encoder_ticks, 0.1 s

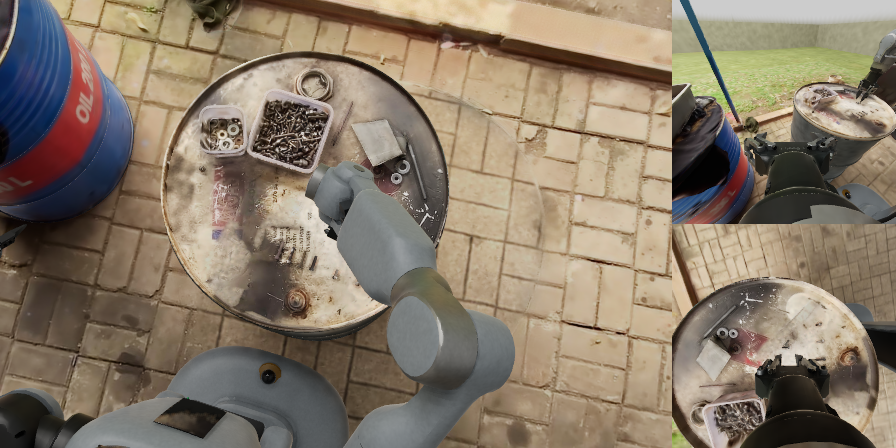R joints -122 -79 62 94 -93 35 32, 473 -102 38, 0 2 -100, -99 16 0, 31. L joints 142 -53 -114 -121 -53 35 52, 299 466 185, 76 -31 -57, -37 -93 1, 102. Camera 237 -169 1327, 18 6 -98, 31 -95 0
659,1146,2754,3120,993,2451,2410,31,3663,1444,756,671,1446,2444,2643,102

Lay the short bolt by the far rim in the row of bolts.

659,1138,2746,3111,981,2445,2425,32,3663,1444,756,671,1446,2444,2643,102
